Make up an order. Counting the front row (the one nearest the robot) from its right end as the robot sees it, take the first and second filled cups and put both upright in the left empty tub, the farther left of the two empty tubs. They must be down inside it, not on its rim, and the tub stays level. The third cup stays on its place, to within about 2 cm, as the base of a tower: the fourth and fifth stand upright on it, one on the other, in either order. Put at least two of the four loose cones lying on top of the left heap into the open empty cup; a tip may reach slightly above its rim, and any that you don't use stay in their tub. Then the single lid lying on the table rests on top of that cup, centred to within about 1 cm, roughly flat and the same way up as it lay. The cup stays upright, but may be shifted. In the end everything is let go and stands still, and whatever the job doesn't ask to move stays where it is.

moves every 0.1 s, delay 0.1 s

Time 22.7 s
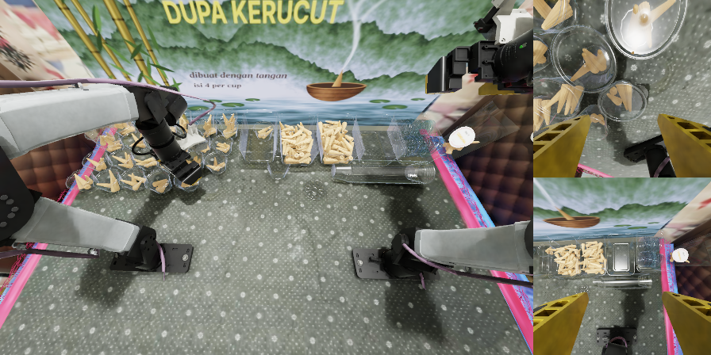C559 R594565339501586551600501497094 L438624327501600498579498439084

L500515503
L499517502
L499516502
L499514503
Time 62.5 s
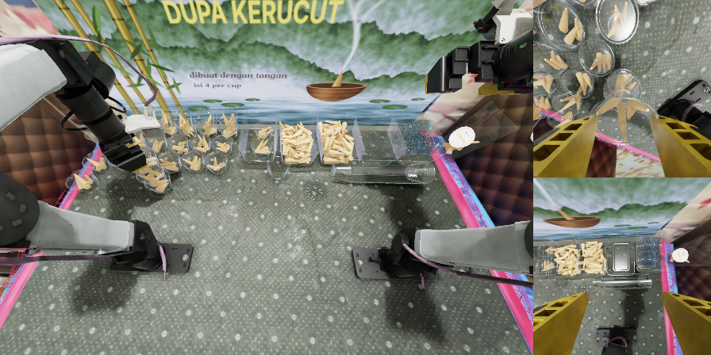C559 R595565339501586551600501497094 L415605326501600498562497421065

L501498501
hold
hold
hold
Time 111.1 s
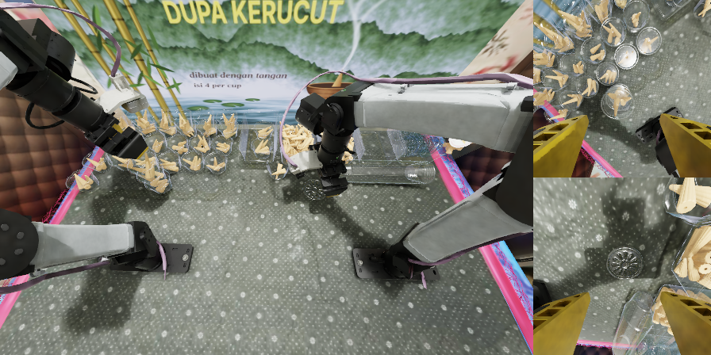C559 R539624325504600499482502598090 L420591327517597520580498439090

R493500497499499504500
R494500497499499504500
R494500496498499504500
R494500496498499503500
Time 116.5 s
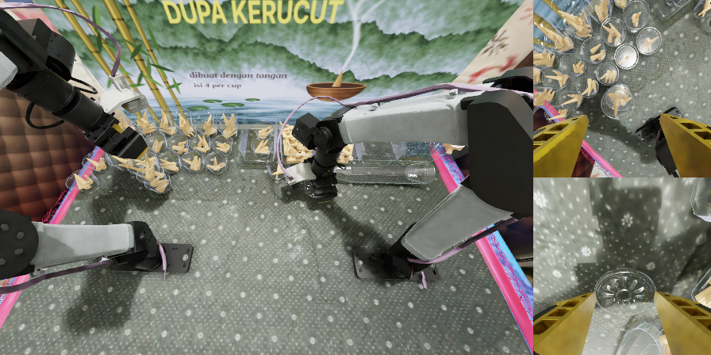C559 R536636325501600497481503598074 L420591327517597520580498439090

R503452496500537500500
R504453495499543499500
R499458497499546499500
R495462498499548500500
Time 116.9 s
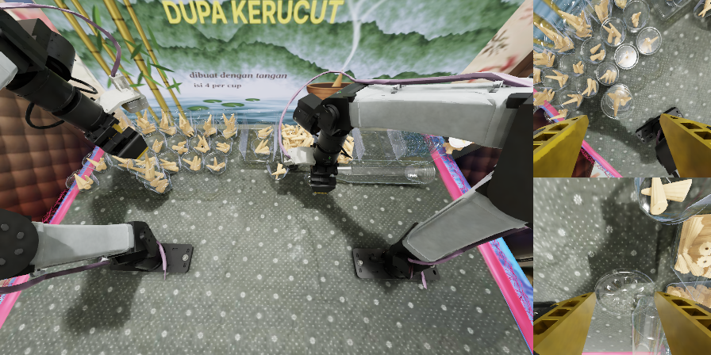C559 R536624326500600498512502599074 L420591327517597520580498439090

R488471500500549500500
R482479501499549499500
R474489504498549499500
R470496507498549499500
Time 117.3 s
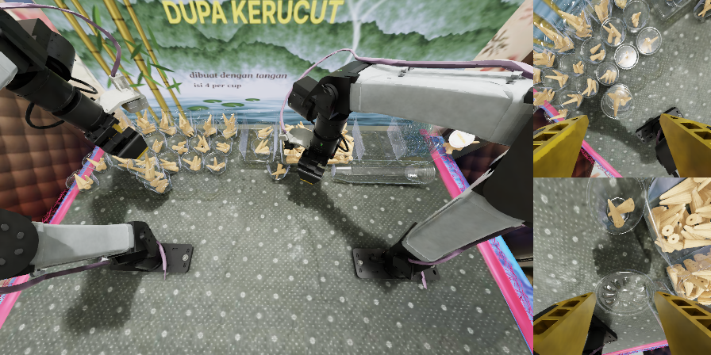C559 R533616328499600500548501587074 L420591327517597520580498439090

R467498509499550499500
R466498510500550500500
R465497511501550500500
R466497512501550500500
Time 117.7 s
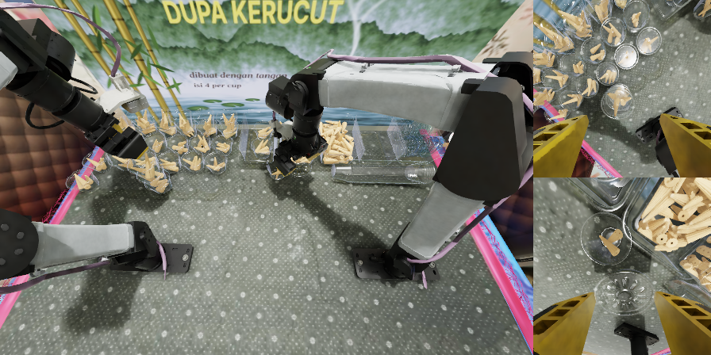C559 R521618331499600498585501553074 L420591327517597520580498439090

R469497511501547499500
R472497510501544499500
R480496506501535499500
R486495504501527499500
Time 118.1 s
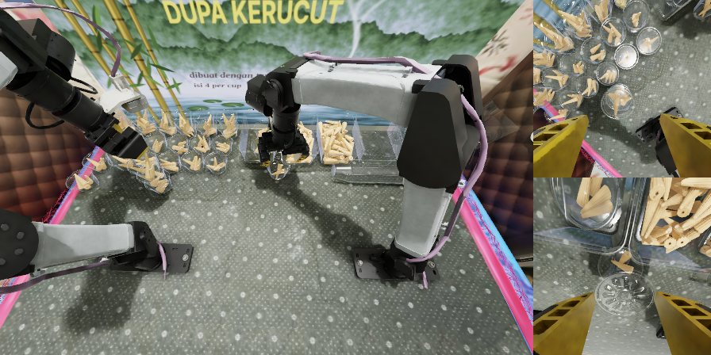C559 R510619334499600499599501514074 L420591327517597520580498439090

R494494501501518498500
R498494501501511498500
R500495500501507499500
R501495500501504499500
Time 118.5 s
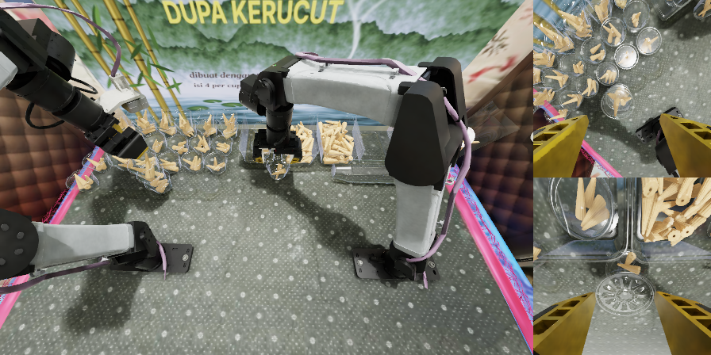C559 R507619335499600499600501498074 L420591327517597520580498439090

R500495500501503499500
R501495500
R501495501
R501495501
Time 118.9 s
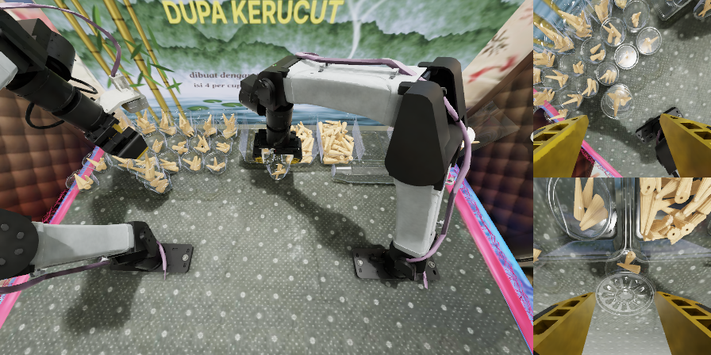C559 R508619334499600498600501496074 L420591327517597520580498439090

R501495501
R501495501
R501495501
R500495501
R500496501
R500498501
hold
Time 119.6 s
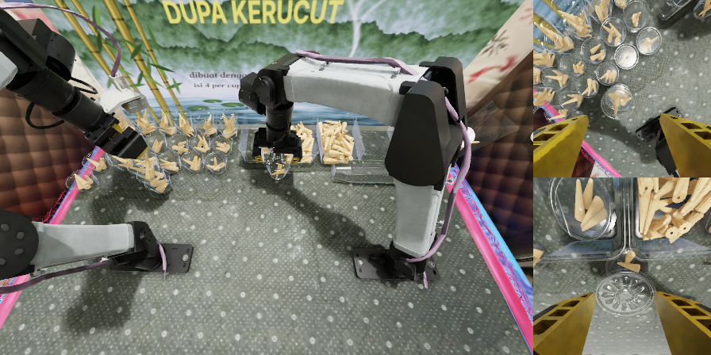C559 R507618334499600498600501494074 L420591327517597520580498439090

hold
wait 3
R501499502
hold
hold
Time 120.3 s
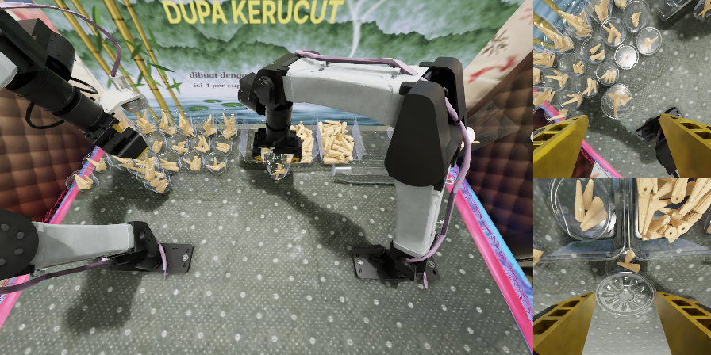C559 R507618334499600499600501495074 L420591327517597520580498439090

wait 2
R500506499
R500512498
R500512498
R500515498
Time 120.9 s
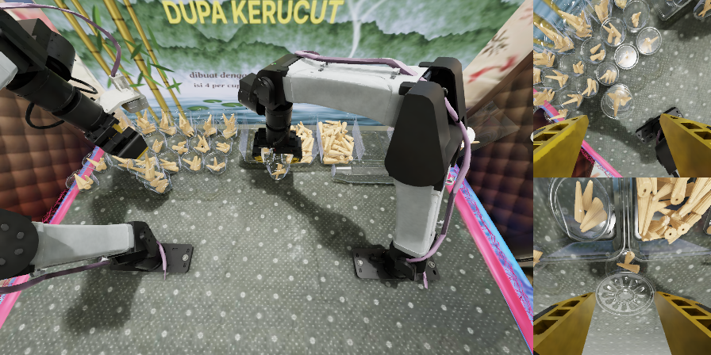C559 R508619334500600499600500495074 L420591327517597520580498439090

R499515499
R499516499
R499513500
R498512500
